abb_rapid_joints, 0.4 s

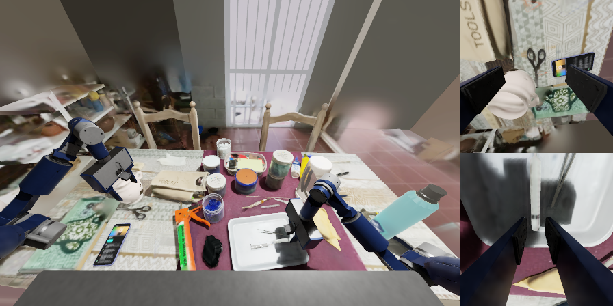R joints -69 65 59 -112 35 115 -57, 380 -271 40, 0 0 -100, 99 12 0, 24. L joints -130 -62 117 -102 -46 121 64, 508 440 197, 1 0 -100, -99 16 -1, 86. Torso joints 554. Base. Camera 115 1 719, 78 0 -63, 0 -100 1
T_ROB_R: MoveAbsJ [-68.7,65.4,59.4,-111.6,34.8,114.9,-57.1], vmax, fine, tool0;
T_ROB_R: g_MoveTo 23.7;
T_ROB_L: MoveAbsJ [-129.6,-62.3,117.3,-101.7,-45.9,121.5,63.6], vmax, fine, tool0;
T_ROB_L: g_MoveTo 86.0;
Set_torso [554.0];
Set_base [0.0,0.0,0.0];

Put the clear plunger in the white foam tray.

T_ROB_R: MoveAbsJ [-64.7,74.1,66.4,-98.6,24.2,111.6,-67.3], vmax, fine, tool0;
T_ROB_R: g_MoveTo 21.6;
Set_base [0.0,0.1,0.0];
